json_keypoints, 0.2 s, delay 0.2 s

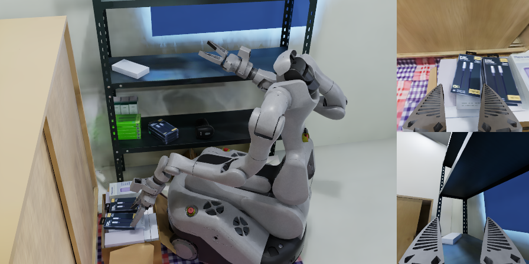R 427 -260 926, 93 5 37, 5 -100 0, 118. L 577 282 279, 46 26 -85, 48 -88 -1, 102. Camera -219 1467 1710, 30 -77 -56, -93 -37 0
{"right": {"points": [316.4, -266.2, 881.4, 423.9, -191.2, 926.1, 431.1, -329.3, 926.5]}, "left": {"points": [521.5, 250.5, 380.3, 606.0, 228.3, 278.0, 547.7, 335.3, 279.2]}}

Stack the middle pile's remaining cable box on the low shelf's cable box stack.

{"right": {"points": [317.1, -266.3, 880.0, 424.9, -190.7, 924.3, 432.0, -330.5, 924.5]}, "left": {"points": [518.2, 256.9, 365.1, 600.9, 222.4, 264.6, 560.9, 337.3, 265.9]}}
